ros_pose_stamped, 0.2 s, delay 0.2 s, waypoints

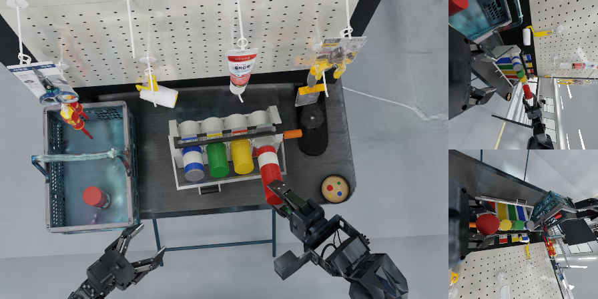R 493 -113 239, 70 61 -37, 43 6 90, 44. L 405 162 211, 66 -72 -24, -74 -68 0, 63. Camera 280 4 1603, 22 -1 -97, -4 -100 0
right_pose: {position: {x: 0.4933, y: -0.1129, z: 0.2393}, orientation: {x: 0.432, y: 0.707, z: 0.534, w: 0.166}}
right_gripper: {position: 0.0441}
left_pose: {position: {x: 0.4052, y: 0.1617, z: 0.2111}, orientation: {x: 0.720, y: -0.315, z: 0.565, w: 0.250}}
left_gripper: {position: 0.0631}

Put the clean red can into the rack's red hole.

right_pose: {position: {x: 0.5090, y: -0.1104, z: 0.2342}, orientation: {x: 0.429, y: 0.705, z: 0.539, w: 0.170}}
right_gripper: {position: 0.0000}
left_pose: {position: {x: 0.4051, y: 0.1619, z: 0.2117}, orientation: {x: 0.722, y: -0.314, z: 0.563, w: 0.251}}
left_gripper: {position: 0.0637}
